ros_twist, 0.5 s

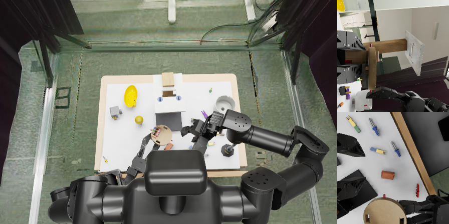R 298 -96 144, 4 28 -96, 45 85 27, 47. L 301 66 153, 87 -47 16, -46 -88 -12, 28. Camera 3 16 1334, 34 -1 -94, -2 -100 1

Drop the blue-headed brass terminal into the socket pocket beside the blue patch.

right_twist: {linear: {x: -0.024, y: -0.033, z: -0.098}, angular: {x: -0.15, y: 0.45, z: -0.39}}
right_gripper: {position: 0.047}
left_twist: {linear: {x: 0.000, y: 0.000, z: 0.000}, angular: {x: 0.00, y: 0.00, z: 0.00}}
left_gripper: {position: 0.014}
